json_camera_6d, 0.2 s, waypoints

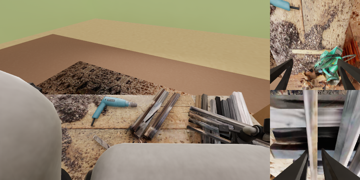R 553 301 580, -1 72 69, 43 -62 65, 26. L -411 70 379, -1 71 71, -2 71 -71, 89. Base. Camera 665, 0 -71 -70
{"right": {"position": [0.553, 0.301, 0.580], "rotation": [-0.901, -0.305, 0.309, 0.434, -0.623, 0.651], "gripper": 0.026}, "left": {"position": [-0.411, 0.070, 0.379], "rotation": [1.000, 0.019, -0.008, -0.019, 0.706, -0.708], "gripper": 0.089}, "base": [0.000, 0.000, 0.000]}

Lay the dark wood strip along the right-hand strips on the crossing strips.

{"right": {"position": [0.548, 0.287, 0.569], "rotation": [-0.902, -0.307, 0.304, 0.433, -0.624, 0.651], "gripper": 0.026}, "left": {"position": [-0.411, 0.070, 0.379], "rotation": [1.000, 0.020, -0.009, -0.021, 0.705, -0.709], "gripper": 0.090}, "base": [0.000, 0.000, 0.001]}
